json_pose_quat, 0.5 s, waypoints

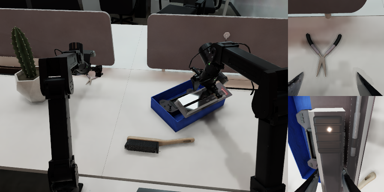R 413 -136 136, 21 16 -97, -77 -59 -26, 39. L 592 406 75, 64 -4 -77, -3 -100 2, 86. Camera -276 26 698, 75 8 -65, 11 -99 0
{"right": {"position": [0.413, -0.136, 0.136], "rotation": [0.118, -0.889, 0.439, -0.060], "gripper": 0.039}, "left": {"position": [0.592, 0.406, 0.075], "rotation": [0.014, 0.940, -0.013, 0.341], "gripper": 0.086}}

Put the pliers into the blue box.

{"right": {"position": [0.425, -0.111, 0.135], "rotation": [0.145, -0.892, 0.422, -0.066], "gripper": 0.000}, "left": {"position": [0.598, 0.424, 0.071], "rotation": [0.010, 0.938, -0.021, 0.346], "gripper": 0.088}}
